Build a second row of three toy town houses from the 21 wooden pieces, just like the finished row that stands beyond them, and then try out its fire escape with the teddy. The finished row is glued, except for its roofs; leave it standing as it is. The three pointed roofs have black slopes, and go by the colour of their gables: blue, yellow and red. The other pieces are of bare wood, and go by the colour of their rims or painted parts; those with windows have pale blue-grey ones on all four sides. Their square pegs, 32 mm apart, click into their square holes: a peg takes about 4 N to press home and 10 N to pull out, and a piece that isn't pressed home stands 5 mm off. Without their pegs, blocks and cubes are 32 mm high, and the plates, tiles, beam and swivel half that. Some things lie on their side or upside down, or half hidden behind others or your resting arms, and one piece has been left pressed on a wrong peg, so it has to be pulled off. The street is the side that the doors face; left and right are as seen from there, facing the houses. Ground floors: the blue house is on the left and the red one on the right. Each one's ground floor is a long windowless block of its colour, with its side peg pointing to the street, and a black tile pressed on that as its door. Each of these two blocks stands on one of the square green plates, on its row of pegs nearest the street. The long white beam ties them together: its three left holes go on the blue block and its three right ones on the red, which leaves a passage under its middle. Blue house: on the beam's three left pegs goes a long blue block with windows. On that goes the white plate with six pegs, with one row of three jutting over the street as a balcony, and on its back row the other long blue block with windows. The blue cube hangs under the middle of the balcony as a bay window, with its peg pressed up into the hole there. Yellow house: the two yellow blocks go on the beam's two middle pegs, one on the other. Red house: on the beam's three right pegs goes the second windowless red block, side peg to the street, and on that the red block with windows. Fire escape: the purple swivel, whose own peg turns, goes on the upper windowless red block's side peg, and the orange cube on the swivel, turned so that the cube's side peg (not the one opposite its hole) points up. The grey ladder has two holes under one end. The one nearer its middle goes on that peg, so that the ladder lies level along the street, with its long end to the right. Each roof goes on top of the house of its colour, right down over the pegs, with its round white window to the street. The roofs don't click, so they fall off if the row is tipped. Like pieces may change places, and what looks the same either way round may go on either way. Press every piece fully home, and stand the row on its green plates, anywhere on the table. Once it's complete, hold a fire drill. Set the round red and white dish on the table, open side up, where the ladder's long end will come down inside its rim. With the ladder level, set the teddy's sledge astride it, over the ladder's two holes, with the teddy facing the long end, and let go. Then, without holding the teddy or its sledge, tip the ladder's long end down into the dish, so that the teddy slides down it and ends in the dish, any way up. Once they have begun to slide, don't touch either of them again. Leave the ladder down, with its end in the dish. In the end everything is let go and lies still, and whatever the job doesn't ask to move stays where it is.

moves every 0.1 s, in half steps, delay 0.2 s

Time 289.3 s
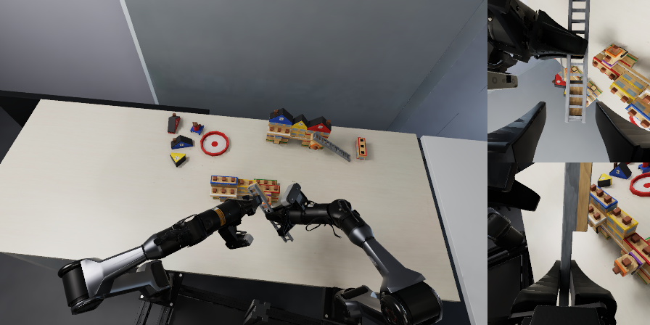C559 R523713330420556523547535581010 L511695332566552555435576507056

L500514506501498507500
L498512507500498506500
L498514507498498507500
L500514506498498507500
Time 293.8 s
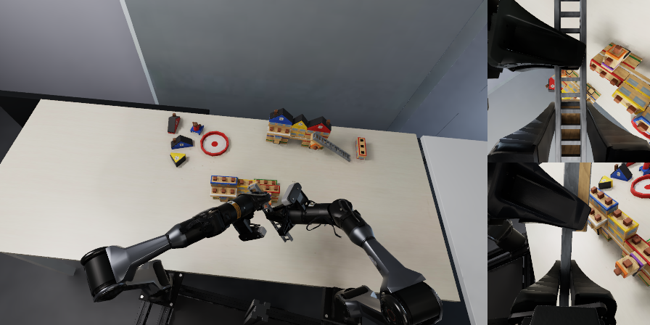C559 R523712330419555522547536581010 L518704340562555556431572506031

R500500500501500499524
R500500500501500499524
R516490497501502499518
R532480493
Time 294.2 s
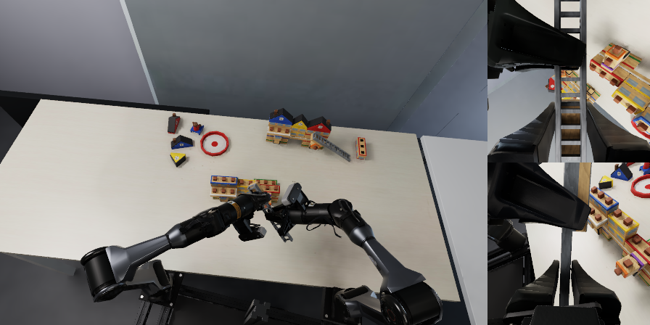C559 R523712330419555522547536581022 L518704340562555556430572506031

R553466485
R565456477
R552462478
R542476469504506504500 L505508506487490498490
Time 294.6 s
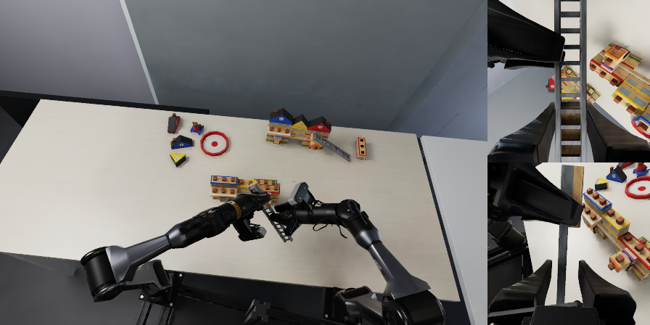C559 R530708329420555524548535580032 L518704340562555556430571506031

R536488460511516509500 L508514512473482494490
R525514446512520516500 L509518516465474494490
R511532437511520522500 L509520516461472492490
R503528458509516516500 L505514514472478495490
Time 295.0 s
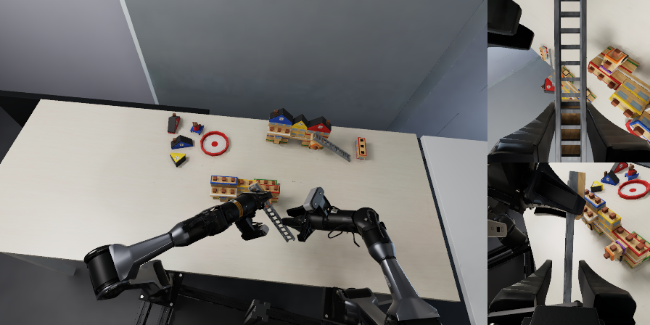C559 R536706324420552529551534579032 L519705340559559555431572497031

R499524472508514512500 L505516514471476494490
R496522477506510510500 L506516516468474494490
R497516484504506507500 L507520517462470493490
R498508491502504506500 L507522517459468493490
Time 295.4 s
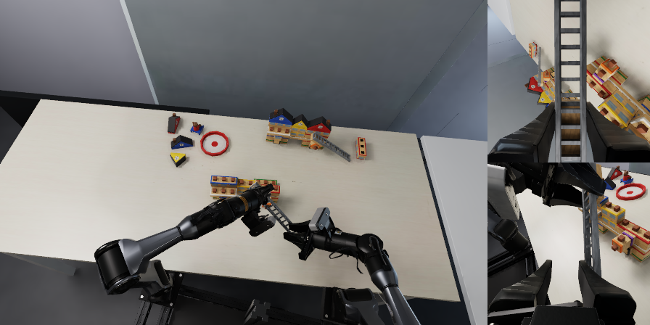C559 R537711316418544537554535577032 L521707342554566551435572476031

L507524517459468493490
L507524517459468493490
L507524517459468493490
L506524516459466493490
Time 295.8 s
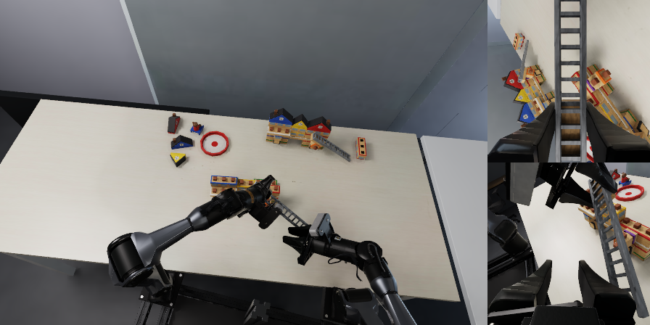C559 R537712314418542539554536576032 L523711345548575545443566451031

L508526515458466495490
L508526515458468495490
L508528515458468495490
L508528515459468496490
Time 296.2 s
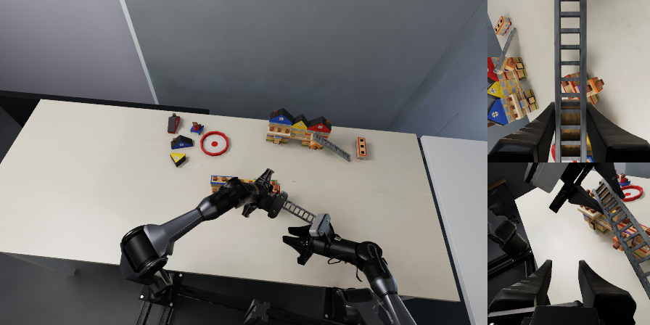C559 R537712314418541540555536576032 L525715348543583536456554428031

L508530515459468496490
L508530515458470497490
L508534515456470496490
L509536513455470497490
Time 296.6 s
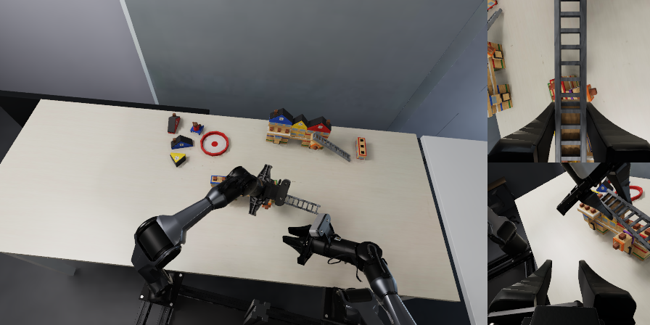C559 R537712314418541540555536576032 L527720350539589522473534410031

L508540512457472500490
L505540509462476502490
L502534506469482501490
L501528504479488500490
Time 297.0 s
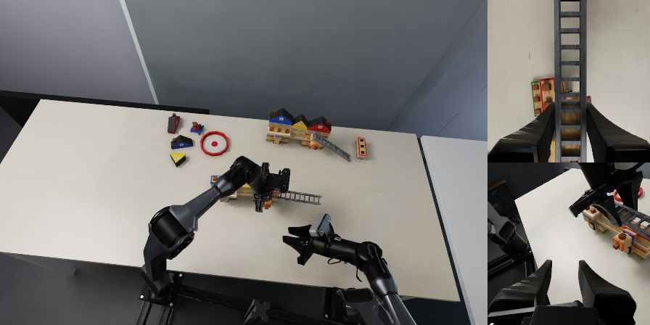C559 R537712314418541540555536576032 L528726353537593507487513402031

L501522501487492501490
L500518500493496501490
L499516501493496501490
L499518501493496501490
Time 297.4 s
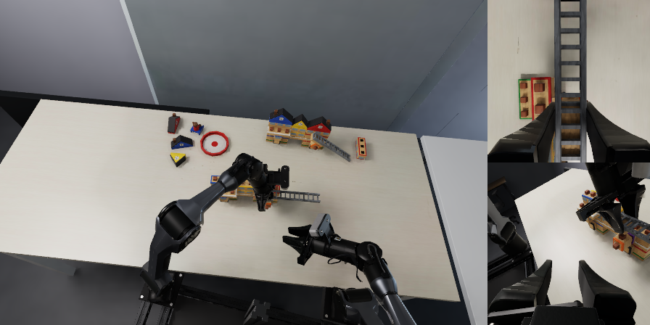C559 R537712314418541540555536576032 L529731353536593500492504400031

L499520501493496501490
L499518501494496502490
L499512501
L497506500
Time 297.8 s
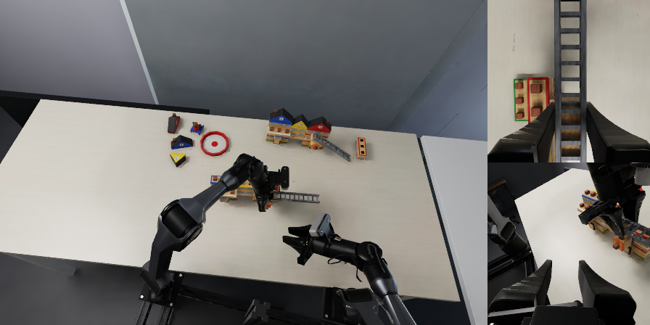C559 R537712314418541540555536576032 L529733353536593498493501400031

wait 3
L494506500
L492510499
L492510499
L496504501
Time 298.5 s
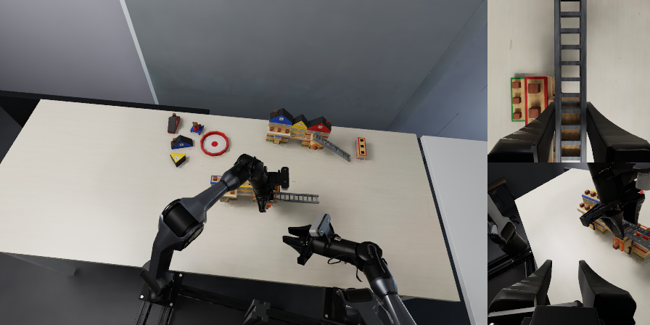C559 R537712314418541540555536576032 L529735353534594497494499400031

hold
hold
hold
hold
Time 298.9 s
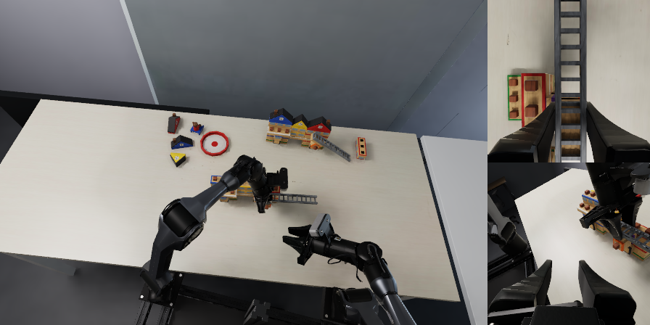C559 R537712314418541540555536576032 L528736353534594497495499400031

L499496501
L500496500
L500496500
hold
hold
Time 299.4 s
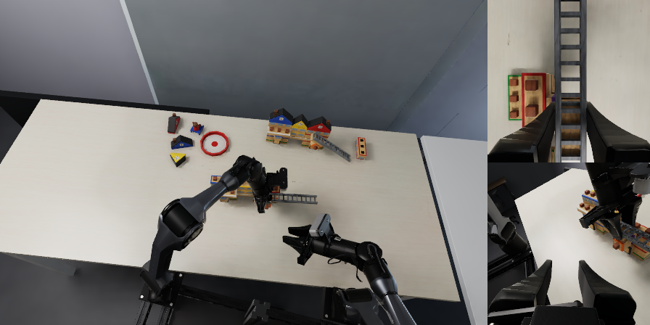C559 R537712314418541540555536576032 L528736353535594497495499400031

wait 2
L500502500
L500504500
L500506500
L500508500
L500506500
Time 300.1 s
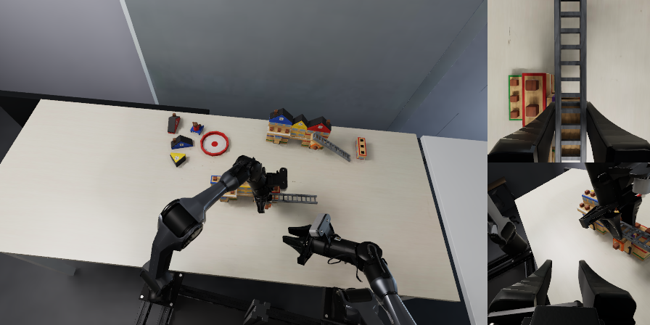C559 R537712314418541540555536576032 L528736353535594497495499400031

L500504500
hold
hold
L500508500
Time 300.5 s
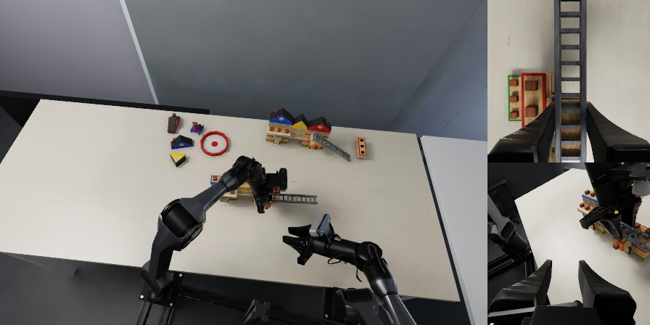C559 R537712314418541540555536576032 L528737353535594498495499400031

L500514500
L494532502498500504490
L488550505497498508490
L483560507495498512490
L477570510493498517490
L478564509493500517490
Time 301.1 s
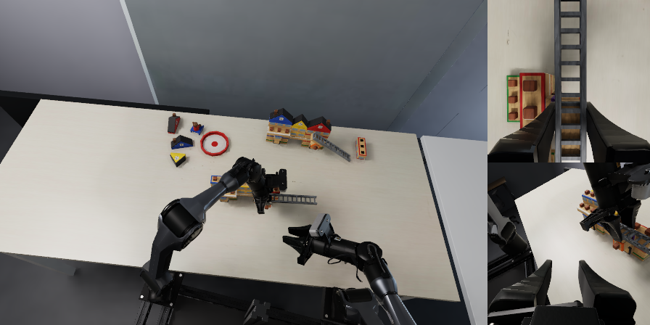C559 R537712314418541540555536576032 L528738353536593498495500400031

L478560506495498515490
L478560506495498515490
L478560506493498517490
L486544505495500512490
L491528502498500507490
L496514501498500504490
L501500499500500500490
hold
L500504500
L500504500
L500504500
L500504500
L500504500
L500504500
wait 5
R520504522495510497500 L500502500500500500525
R541510544489520491500 L500502500500500500525
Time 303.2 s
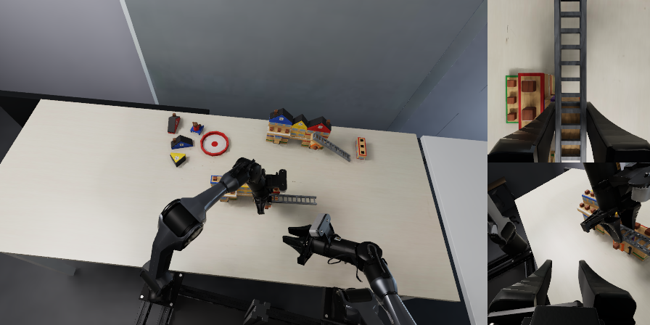C559 R537712314418541540555536576032 L528739353536593498495500400031

R549508553488524489500 L500502500499500501517
R556512560484524490500 L496496498
R560516567481526490500 L493486498
R562516568481526490500 L492478497
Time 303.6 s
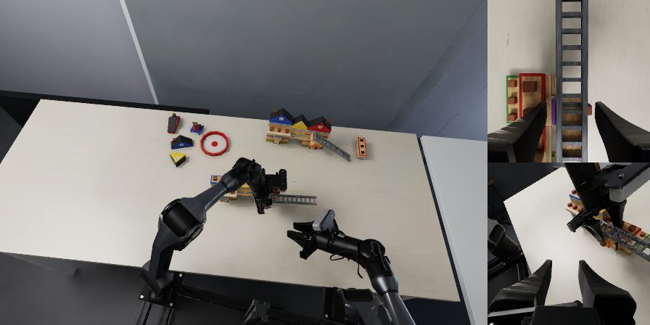C559 R542713319423545546562536569032 L528739353536593498495500400055

R562516568478524490500 L489468499
R565516571478524490500 L486460499
R568518571478522490500 L483452502
R551514551485516492500 L486460502
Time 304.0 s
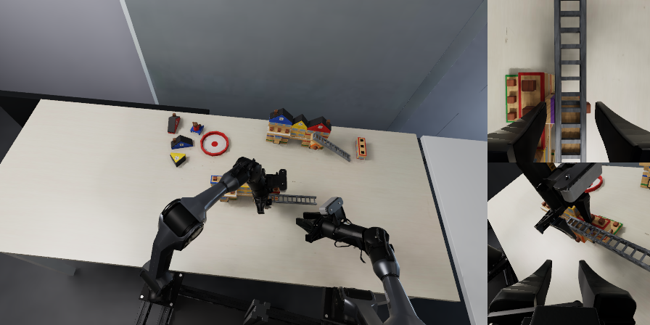C559 R551715329432553550572539557032 L528738353535594497494499400055

R551514551485516492524 L490470501
R556518557484516490524 L493480501
R567518569482518489513 L494482502
R552514553485514492500 L494482502
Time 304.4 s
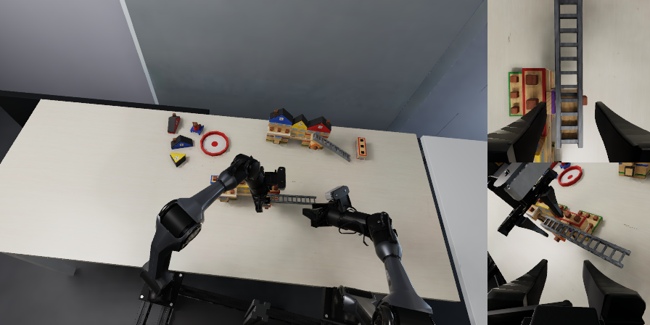C559 R558718338438561550578542546049 L526735353534594497494498400055

R555516553486514491500 L496482501
R559516557486514491500 L497486503
R568518568487516488500 L499492501
R552514550489512491500
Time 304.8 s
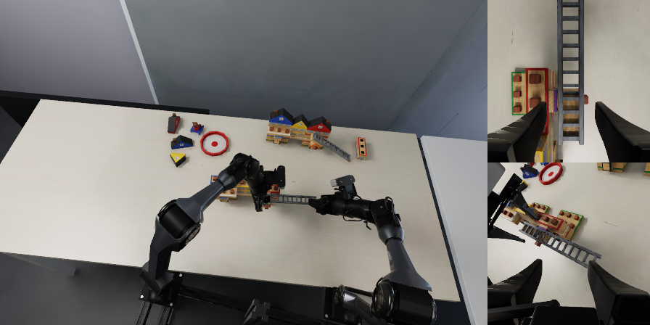C559 R567720348445568548583541537056 L526733353535594498495499400055

R555516550489514491500
R559518555491514490500
R570520567489516488500
R555516550492512491500
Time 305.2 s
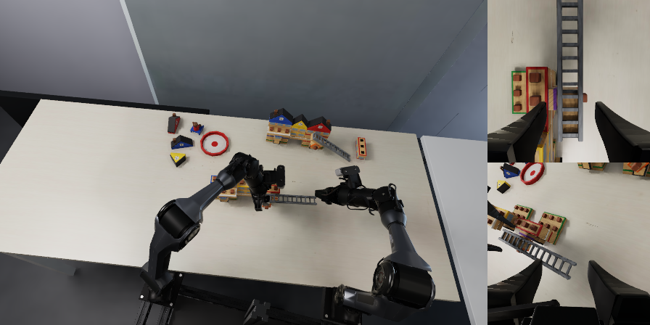C559 R574722355450573547587540530056 L526732353535594497494499400055

R556514552494512490500
R560516556494512490500
R570518567494514487500
R557516549494512490500
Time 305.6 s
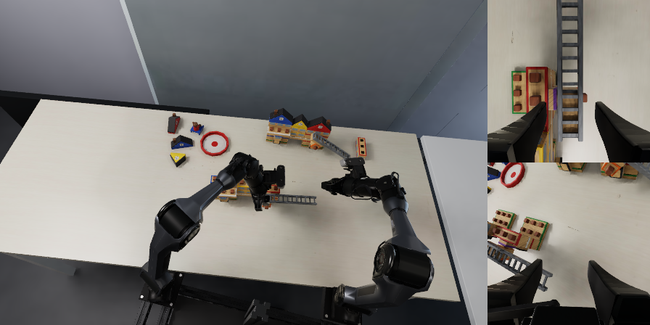C559 R581724363456577546590537524056 L526732353535594497494499400055

R558516550495512488500
R562516555495514488500
R571518565495516486500
R557516549498514489500
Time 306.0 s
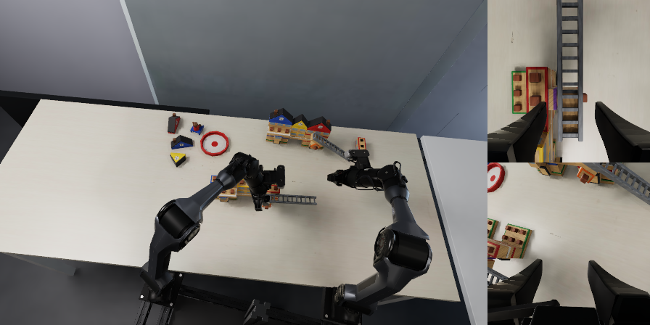C559 R590727373464581546593532518056 L526732353535594497494499400055

R558516550498512489500
R563518556499512487500
R572518567498514486500
R558516547498514489500
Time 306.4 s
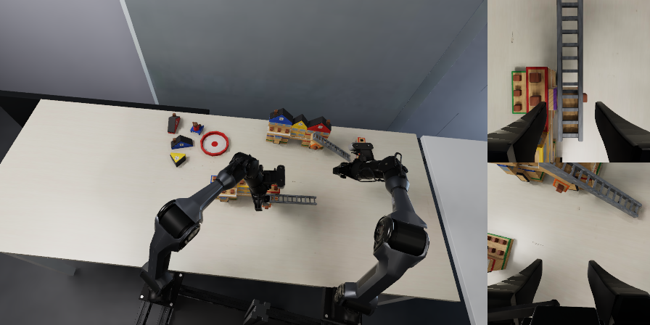C559 R598730381471584546596526512056 L526732353535594497495499400055

R559516549501514489500
R562518555502514487500
R572520567502516485500
R559514549502514487500
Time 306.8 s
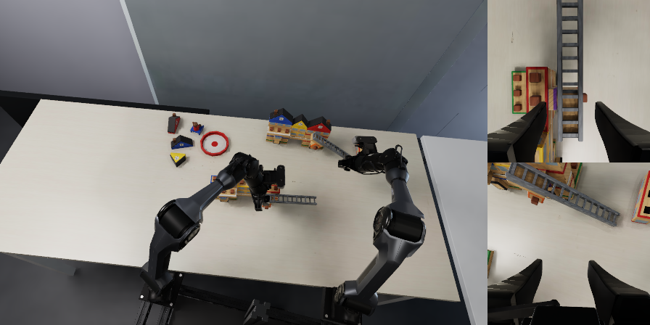C559 R605733389478585547597521507056 L526732353535594497495499400055

R559516549502514487500
R565516555504514486500
R574520565505516485500
R559516549504514489500
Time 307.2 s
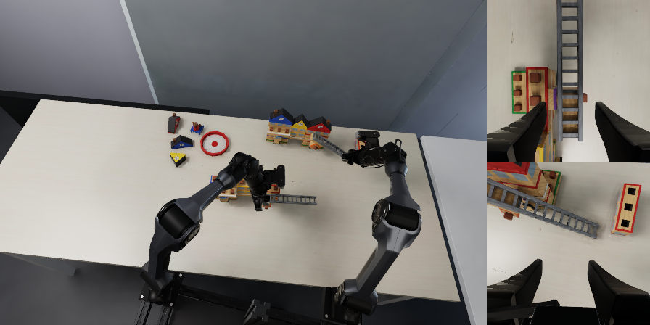C559 R612735397485586548599516502056 L526732353535594497495499400055

R561518548505514488500
R563520553507514486500
R571522565508516485500
R558518547506512489500
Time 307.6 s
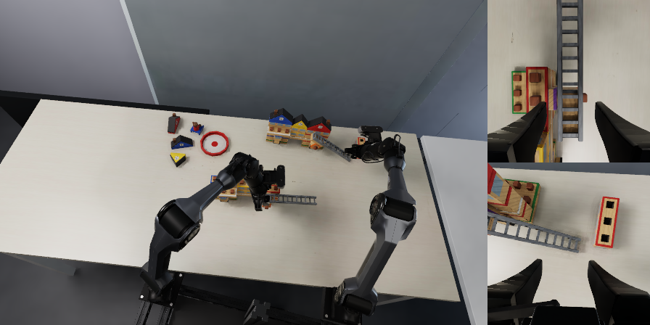C559 R619739405493586550599510497056 L526732353535594497495499400055

R554520543506512489500
R550520538508512491500
R550520541508512491500
R546518537508510491500
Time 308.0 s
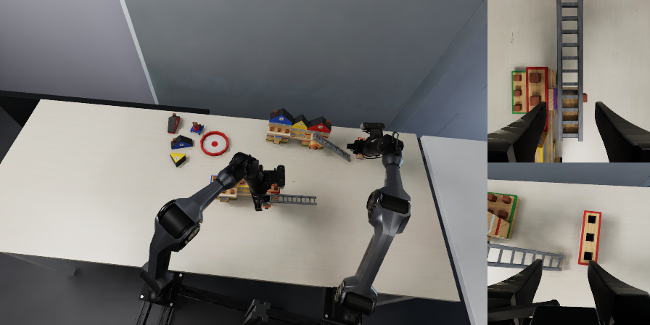C559 R626743413500585553600505492056 L526732353535594497495499400055

R541512531506508492500
R533506519505508493500
R529506515503506495500
R526508512503506495500
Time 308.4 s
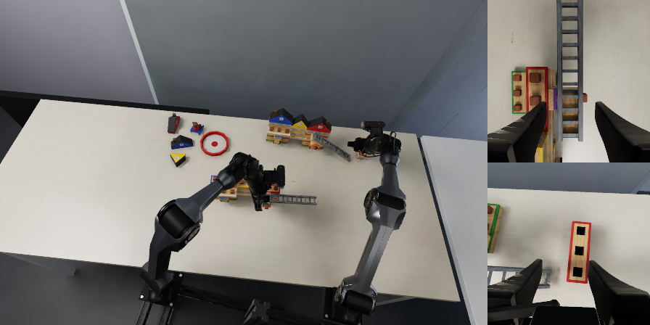C559 R630746418504584555599502489056 L526732353535594497495499400055

R523512511503506497500
R523514511503506497500
R525512513504504496500
R525510513504504496500
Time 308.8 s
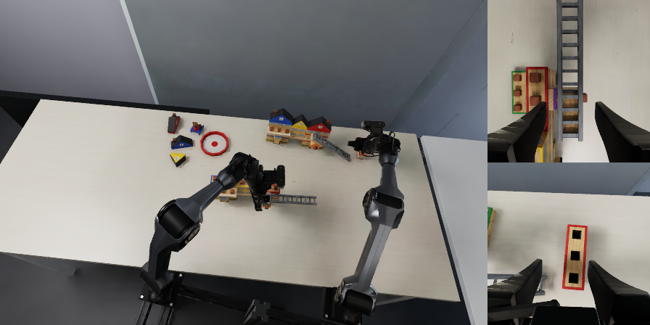C559 R632749420506583555599501488056 L526732353535594497495499400055

R523506511503504495500
R522500507504504496500
R520496504503504497500
R518496503
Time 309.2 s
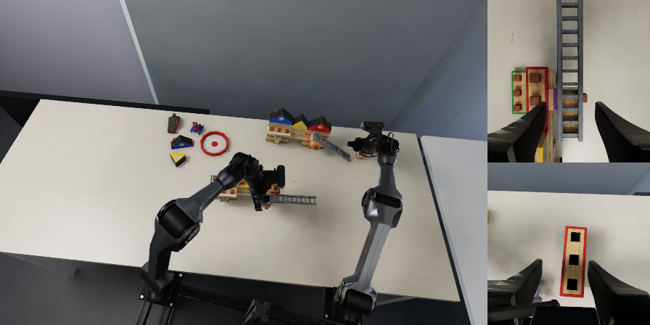C559 R633751422506583555599501488056 L526732353535594497495499400055

R518496503503504497500
R517498501
R515498502
R510498502
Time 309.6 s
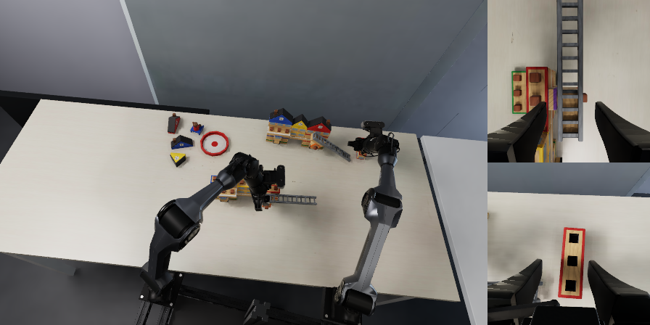C559 R633750422507583556599500487056 L526732353535594497495499400055

R507498502
hold
hold
hold
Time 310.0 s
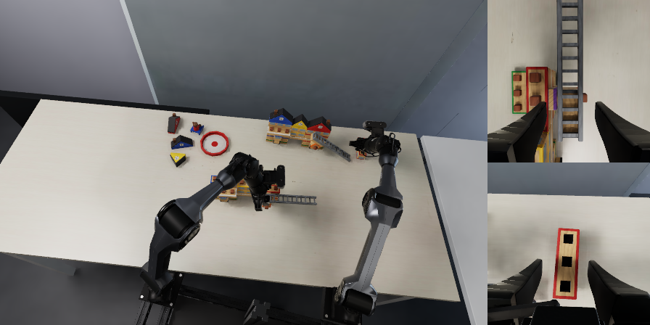C559 R635750422508582556599500486056 L526732353535594497495499400055

hold
R501516504
R504530510
R502538511499502499500
R501538510
R500522506
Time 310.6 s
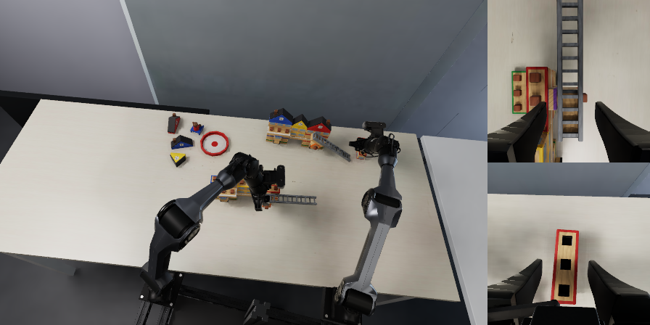C559 R635753423509582557599500486056 L526732353535594497495499400055

R495514507
R494512508
R494514511
R492516509
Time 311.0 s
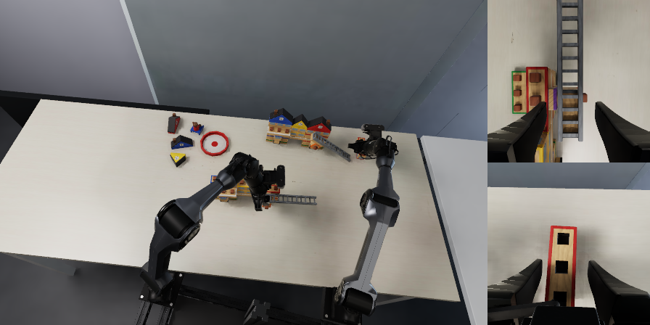C559 R637757424510582556599499484056 L526732353535594497495499400055

R491518508
R490518506
R490512504
R489506502
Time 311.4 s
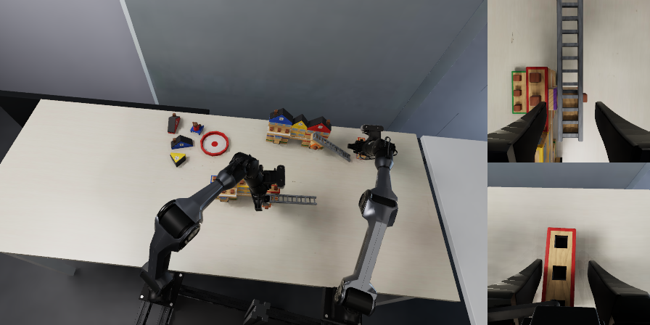C559 R637760425510582556599499484056 L526732353535594497495499400055

R489502502
R489502502
R489502502
R487502501
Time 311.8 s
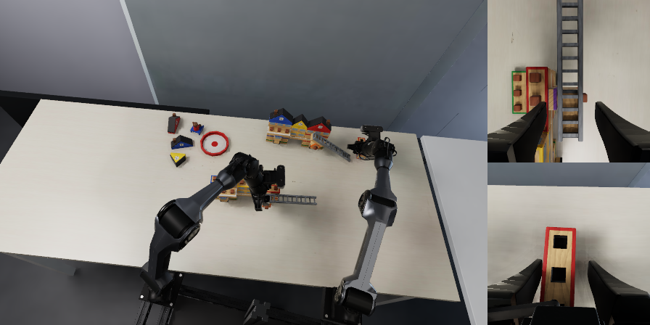C559 R637761425510582556599499484056 L526732353535594497495499400055

R490502501
R494502500
R494500500
hold
hold
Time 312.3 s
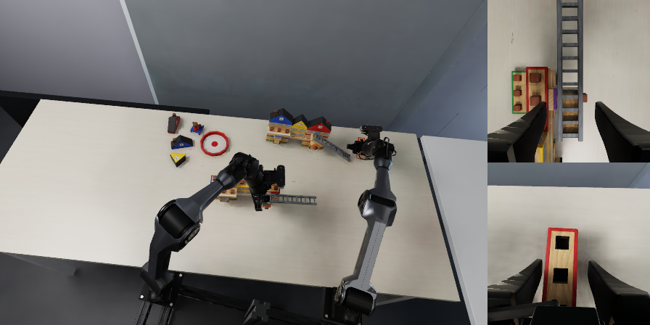C559 R637761425510582557599499484056 L526732353535594497495499400055

hold
hold
hold
hold
